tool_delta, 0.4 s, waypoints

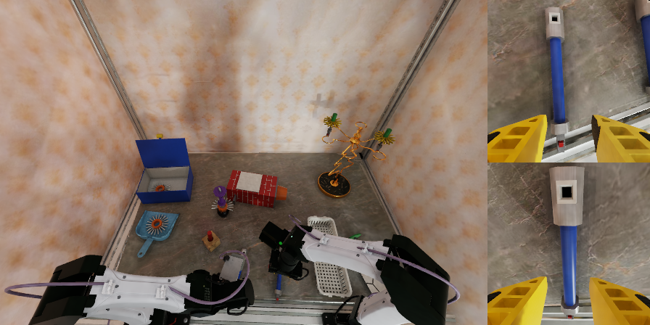R 118 782 226, -8 100 -2, 97 7 -23, 38. L -36 761 183, 29 86 42, 94 -16 -31, 40. Camera 823, -1 72 69, 100 1 0

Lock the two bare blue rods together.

R498500525490495497501 L500500500500500500501
